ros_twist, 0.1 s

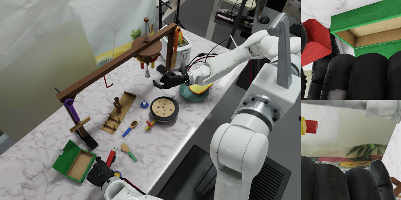R 504 -114 150, 84 10 -53, -15 -90 -41, 45, tips 7 -123 214, 24 -170 202, 12 -122 113, 25 -126 115, 25 -115 98. L 391 424 111, 18 -55 -82, 95 31 0, 19, tips -10 151 189, 0 167 191, -8 130 109, -4 126 98, 9 126 85. Camera 41 551 1052, 36 -46 -81, -79 -61 0

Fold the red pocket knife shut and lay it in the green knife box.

right_twist: {linear: {x: 0.018, y: -0.022, z: 0.004}, angular: {x: 0.03, y: -0.11, z: 0.03}}
right_gripper: {position: 0.044}
right_thumb: {thumb_x: 0.000, thumb_y: 0.000, thumb_z: 0.000}
right_index: {index_x: 0.000, index_y: 0.000, index_z: 0.000}
right_middle: {middle_x: 0.000, middle_y: 0.000, middle_z: 0.000}
right_ring: {ring_x: 0.000, ring_y: 0.000, ring_z: 0.000}
right_little: {little_x: 0.000, little_y: 0.000, little_z: 0.000}
left_twist: {linear: {x: 0.000, y: 0.000, z: 0.000}, angular: {x: 0.00, y: 0.00, z: 0.00}}
left_gripper: {position: 0.000}
left_thumb: {thumb_x: 0.000, thumb_y: 0.000, thumb_z: 0.000}
left_index: {index_x: 0.000, index_y: 0.000, index_z: 0.000}
left_middle: {middle_x: 0.000, middle_y: 0.000, middle_z: 0.000}
left_ring: {ring_x: 0.000, ring_y: 0.000, ring_z: 0.000}
left_little: {little_x: 0.000, little_y: 0.000, little_z: 0.000}
